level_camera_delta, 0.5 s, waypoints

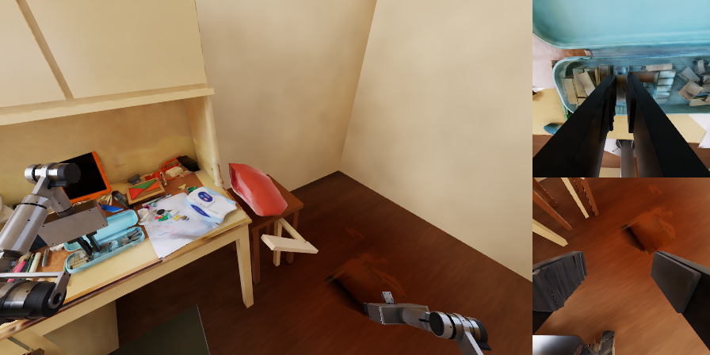R 396 813 364, -1 86 51, 100 1 0, 72. L -571 594 450, 0 100 0, 81 0 59, 11. Base. Camera 627, 0 57 82, 100 0 0

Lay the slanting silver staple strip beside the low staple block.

R500501499500500500500 L500502500500499500504 B500500500
